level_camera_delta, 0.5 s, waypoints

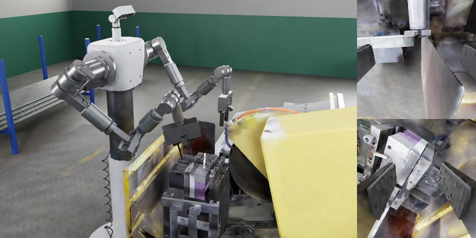R 39 756 1593, 20 96 22, -96 23 -14, 46. L 277 790 2122, -2 100 -1, -38 -2 -93, 94. Camera 868, 0 34 94, 100 0 0

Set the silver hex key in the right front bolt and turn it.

R569539611525547507483 L500500500500500500500
